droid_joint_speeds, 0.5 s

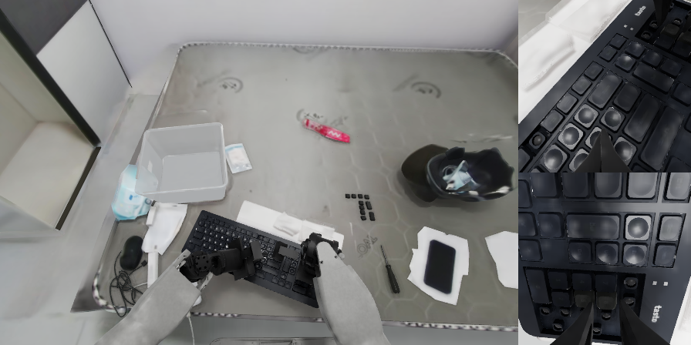R joints 16 -2 20 115 103 -39 97, 338 -81 159, 7 -5 -100, 94 -34 8, 21. L joints -11 34 -28 -104 -5 6 39, 382 49 142, 28 -79 -54, -96 -24 -15, 0. Torso joints -417. Base. Camera 160 60 900, 56 0 -83, -1 -100 0

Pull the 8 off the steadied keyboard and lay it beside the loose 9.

[0.01, 0.00, -0.01, -0.01, -0.01, 0.00, -0.02, 0.77, 0.00, 0.00, 0.00, -0.01, 0.00, 0.01, 0.00, 1.00, 0.000, 0.000, 0.000, 0.000]
